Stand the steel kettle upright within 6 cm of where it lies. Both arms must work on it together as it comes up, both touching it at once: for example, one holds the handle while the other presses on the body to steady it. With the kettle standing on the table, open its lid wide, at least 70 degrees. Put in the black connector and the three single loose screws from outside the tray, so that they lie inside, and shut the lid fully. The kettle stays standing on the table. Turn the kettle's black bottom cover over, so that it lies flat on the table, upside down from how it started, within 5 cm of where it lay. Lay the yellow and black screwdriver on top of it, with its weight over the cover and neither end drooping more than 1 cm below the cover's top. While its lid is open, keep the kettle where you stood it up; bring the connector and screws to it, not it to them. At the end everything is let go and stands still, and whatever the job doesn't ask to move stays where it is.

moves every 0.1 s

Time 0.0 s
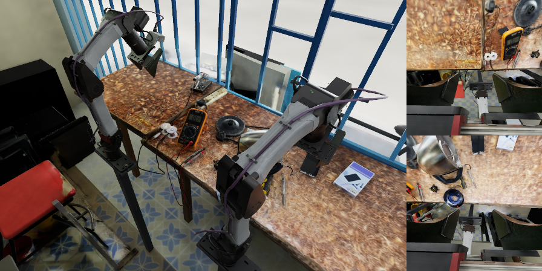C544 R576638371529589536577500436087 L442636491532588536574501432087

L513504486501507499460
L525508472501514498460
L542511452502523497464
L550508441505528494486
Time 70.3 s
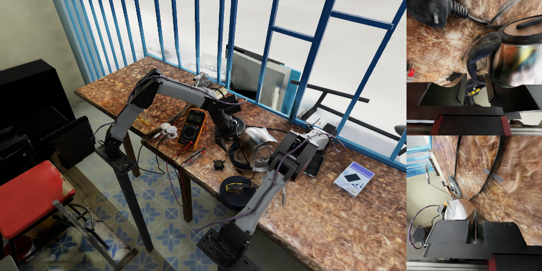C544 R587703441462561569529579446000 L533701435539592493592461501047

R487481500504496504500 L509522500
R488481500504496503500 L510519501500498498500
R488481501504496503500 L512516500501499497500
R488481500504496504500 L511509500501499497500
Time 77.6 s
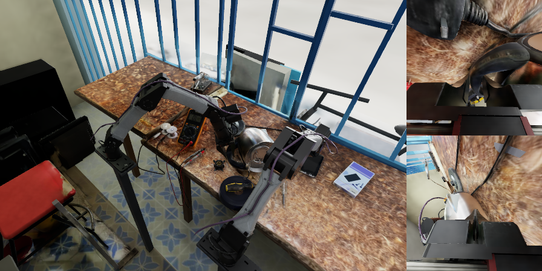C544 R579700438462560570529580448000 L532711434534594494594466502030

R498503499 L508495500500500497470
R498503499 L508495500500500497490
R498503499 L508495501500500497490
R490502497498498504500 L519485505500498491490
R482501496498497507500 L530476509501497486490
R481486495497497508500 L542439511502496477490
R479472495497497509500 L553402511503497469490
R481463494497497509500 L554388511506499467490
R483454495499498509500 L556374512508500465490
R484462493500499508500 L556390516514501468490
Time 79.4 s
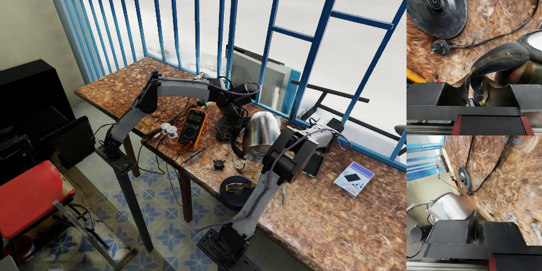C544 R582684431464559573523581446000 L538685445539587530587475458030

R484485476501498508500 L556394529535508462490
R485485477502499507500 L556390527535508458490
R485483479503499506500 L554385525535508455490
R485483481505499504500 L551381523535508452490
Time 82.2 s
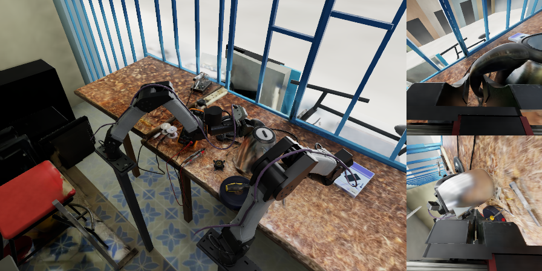C544 R576684402471556578515583446000 L557680454596494527528524407030

R512510494 L500510504502501499490
R509509498498500499500 L500513499500501502490
R506507501498500497500 L500516494498500504490
R506507502498500497500 L500516494498500504490
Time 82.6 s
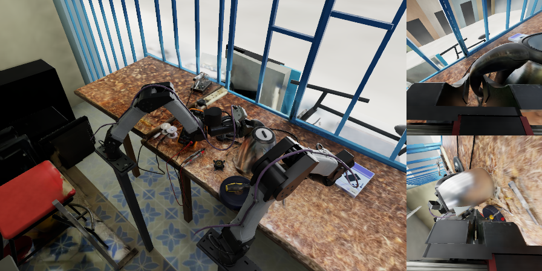C544 R577684402471556578515583446000 L557680454596493527528524407030

R508507500498501497500 L500515497499500504490
R509507500498501497500 L500514497499500504490
R509507499498501497500 L500514497500500503490
R509507499498501497500 L500513497500501503490
R509507499498501497500 L500513496500501503490
R509507499498501497500 L500513496500501503490
R509507500498501497500 L500513496500501503490
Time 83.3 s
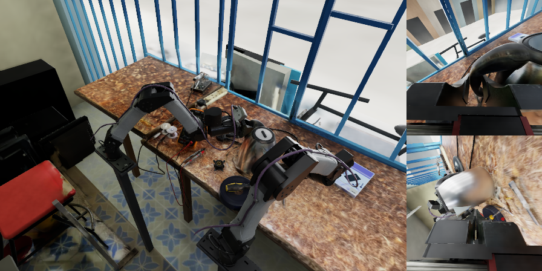C544 R577685402471557577515582445000 L557681454596494527528523407030

R509507500498501497500 L500513496500501503490
R508506500 L500513496500501503490
R507505500 L500513497500501503490
R507505500 L500511497500501503490
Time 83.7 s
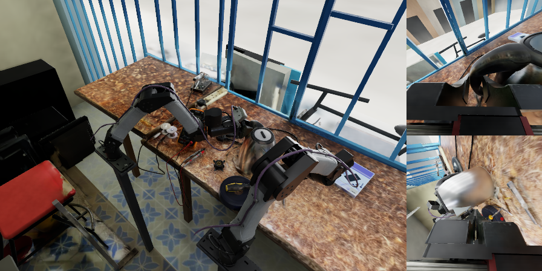C544 R577685402472558577516582445000 L557682454596495527528522406030

R507505500 L500509497
R507504500 L500506498
R507504500 L500505498
R507504500 L500505498
R507504500 L500505498
R507504500 L500505498
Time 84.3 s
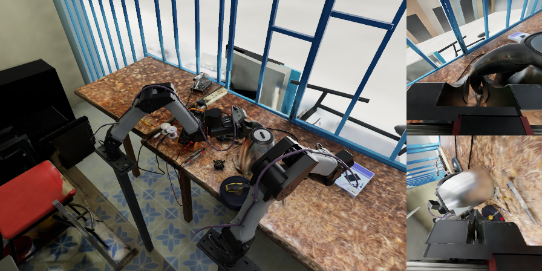C544 R577685402472558577516582444000 L557683454596495527528521406030

R506504500 L500505498
R505504501 L500505498502500502490
R503505500 L500505498
R503505500 L500505498
R503505500 L500505498
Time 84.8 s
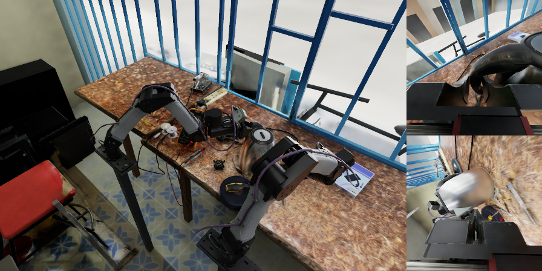C544 R578685402473558576517581444000 L557683454596495527528521406030

R503505501 L500504498
R503504501 L500504499
R502504501 L500503499
R502503500 L500504500
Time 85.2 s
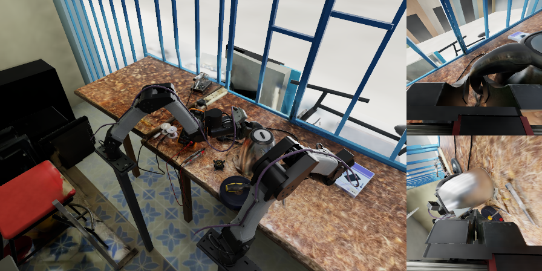C544 R578685402472558576516581444000 L557683453596495528528522406030

R502502500 L500504500
R502502500 L501467500500500491490
R502502500 L502430501498500481490
R502502500 L501400501497500473490
R501502501 L500369500496501465490
R501503501 L503366502497501465490
R501502500 L505362503497501465490
R502502500 L510375506497501466490
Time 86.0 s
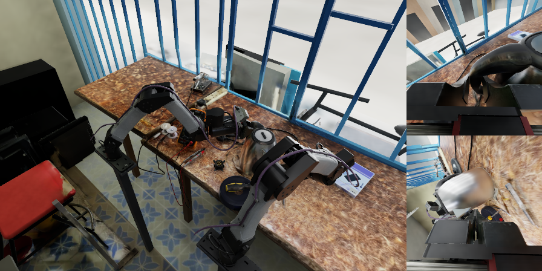C544 R578685402473558576517581444000 L559682453596498527527523406030

R502502500 L514388509496501467490
R502502500 L514391510496501467490
R501502500 L514395511496501466490
R501503500 L510401509496501465490
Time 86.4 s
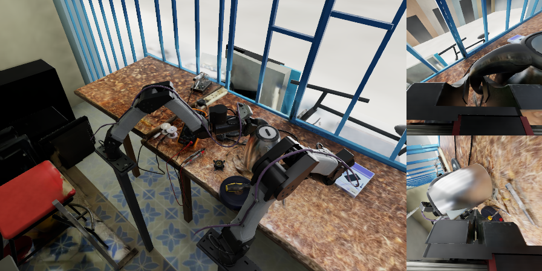C544 R578685402473558576517581444000 L562678453596496527527523407030

R501503500 L507405508496501464490
R502502500 L505422509497501469490
R501502500 L506432509497501473490
R501502500 L506443509499500477490
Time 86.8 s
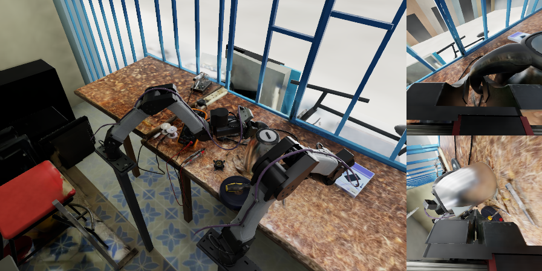C544 R578685402473558576517581444000 L563682453596497527527522406030

R501503500 L506462510499500484490
R501502500 L505475510500500489490
R501502500 L504487510501500493490
R501503500 L503494507501500497490
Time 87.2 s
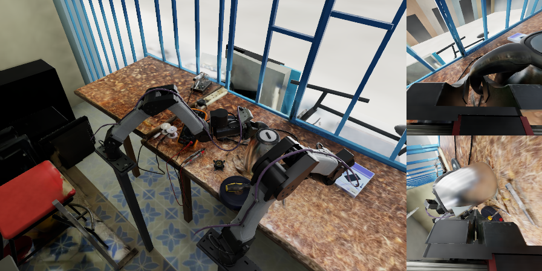C544 R578685402473558576517581444000 L563683453596495527527521406030

R501503500 L501502503500500500490
R501502500 L501502503
R501502500 L501502506
R501503500 L500502507
R502502500 L501502507
R502502500 L501502507
R501502500 L501502507
R501503500 L501502507
R501503500 L500502507
R501503500 L501502506
R501503500 L501501504
R501503500 L501501503
R501503500 L501502504
R501503500 L501502504
R501503500 L501501503
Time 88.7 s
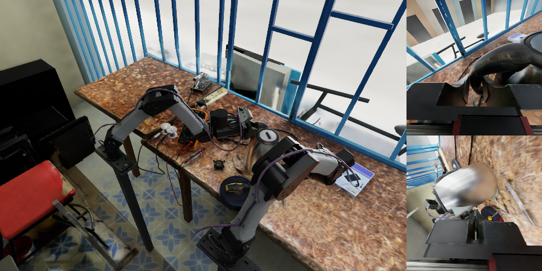C544 R578686402473558576517581444000 L563683453596495527527522406030

R501502500 L501502503
L501502503
L501502504
L501502503
L501502503
L501501503
L501501504
L501502504
L501502503
L501502503
L501502503
R503489491500500500540 L501502504500500501520
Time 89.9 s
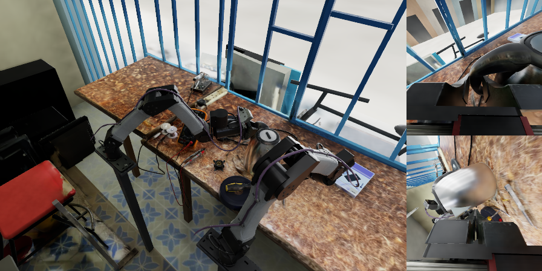C544 R578686402473558576518581444006 L563683453596495527527522406030

R506479482500500500540 L501502504500500501520
R508464468499499499540 L501501503500500501518
R505455457497497498516 L501491503
R492461458493492491510 L493466500500500491500
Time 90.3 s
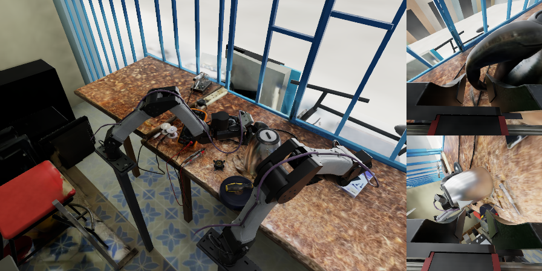C544 R586677394477560577522580444054 L563690453596501527526523406049

R480470462489487485500 L484450497500500486500
R471479467486484480500 L470446492499500486500
R472480470485482476500 L463431489497500484500
R475480472485482473500 L468407484493499486500
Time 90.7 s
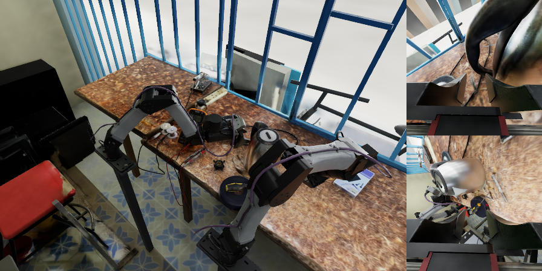C544 R583672386481573566545566440055 L552694451596509526523525406049

R478482471484483472500 L475395478489499491500
R480484470484483471500 L482383475486498495500
R482486469484484471500 L483386477484498500500
R482489468483484472500 L498417474482497508500
